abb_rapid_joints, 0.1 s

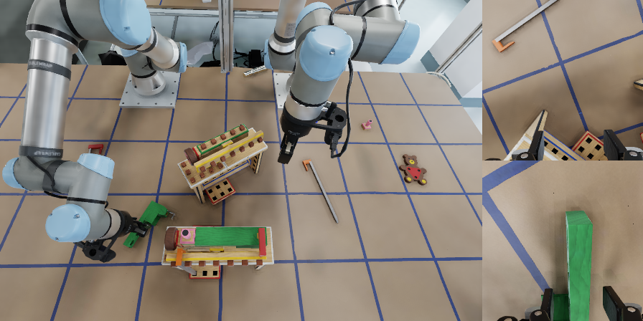R joints 85 -48 77 -105 -85 19, 670 -279 28, -24 10 -97, -41 -91 0, 50. L joints -97 -99 -88 -82 90 -78, 540 172 289, -1 0 -100, 94 -33 0, 59. Camera 869 24 809, -50 5 -87, 2 100 4
T_ROB_R: MoveAbsJ [84.6,-48.4,76.9,-105.0,-85.2,18.7], vmax, fine, tool0;
T_ROB_R: g_MoveTo 50.1;
T_ROB_L: MoveAbsJ [-97.3,-99.0,-87.9,-82.3,90.1,-77.6], vmax, fine, tool0;
T_ROB_L: g_MoveTo 59.2;

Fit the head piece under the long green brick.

T_ROB_R: MoveAbsJ [84.6,-48.3,77.3,-105.4,-85.2,18.7], vmax, fine, tool0;
T_ROB_R: g_MoveTo 10.2;
T_ROB_L: g_MoveTo 58.5;
